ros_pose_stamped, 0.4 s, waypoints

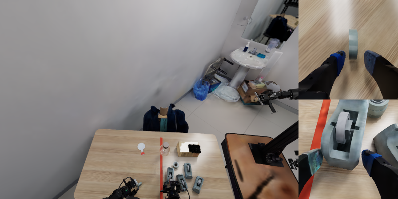R 234 -68 53, 81 7 -58, 8 -100 -1, 54. L 189 181 40, 45 -55 -71, -77 -63 0, 28. Camera -69 66 1278, 68 4 -73, 6 -100 -1
right_pose: {position: {x: 0.2335, y: -0.0679, z: 0.0528}, orientation: {x: -0.887, y: -0.034, z: -0.460, w: 0.021}}
right_gripper: {position: 0.0543}
left_pose: {position: {x: 0.1891, y: 0.1809, z: 0.0403}, orientation: {x: 0.835, y: -0.396, z: 0.347, w: 0.163}}
left_gripper: {position: 0.0279}

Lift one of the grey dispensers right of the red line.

right_pose: {position: {x: 0.2910, y: 0.0095, z: 0.0514}, orientation: {x: -0.877, y: -0.138, z: -0.454, w: 0.072}}
right_gripper: {position: 0.0141}
left_pose: {position: {x: 0.1998, y: 0.2104, z: 0.1058}, orientation: {x: 0.890, y: -0.315, z: 0.302, w: 0.133}}
left_gripper: {position: 0.0282}
